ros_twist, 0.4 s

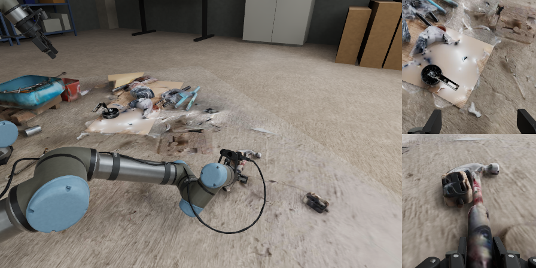R 998 -246 24, 62 53 -58, 65 -76 0, 35. L 375 378 436, 50 2 -87, 0 -100 -2, 87. Camera 561 -932 688, 33 80 -50, 93 -38 0

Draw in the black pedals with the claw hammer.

right_twist: {linear: {x: -0.044, y: -0.037, z: -0.001}, angular: {x: 0.00, y: 0.00, z: 0.34}}
right_gripper: {position: 0.000}
left_twist: {linear: {x: 0.000, y: 0.000, z: 0.000}, angular: {x: 0.00, y: 0.00, z: 0.00}}
left_gripper: {position: 0.087}
